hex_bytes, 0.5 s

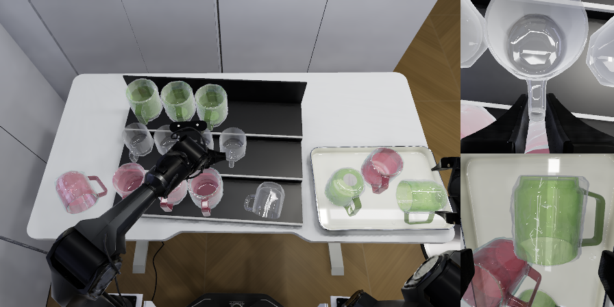R 497 734 274, 0 94 33, -1 33 -94, 99. L -101 758 381, -2 91 42, 100 0 5, 13. Camera 881, -2 89 46, 100 2 0

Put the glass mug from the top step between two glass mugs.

82081783280080080F0048088017F97FA80C800FFF
